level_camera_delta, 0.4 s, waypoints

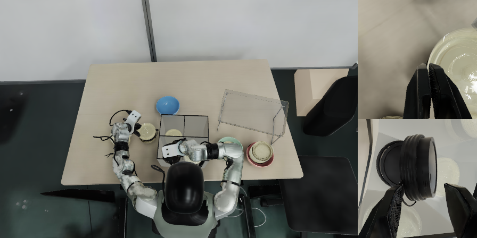R -25 958 394, -38 87 31, -21 -41 89, 44. L -211 1004 545, 40 74 54, 81 -1 -59, 3. Camera 1078, -1 86 50, 100 1 0

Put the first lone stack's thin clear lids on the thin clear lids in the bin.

R493466506478532539499 L514403484533501484497
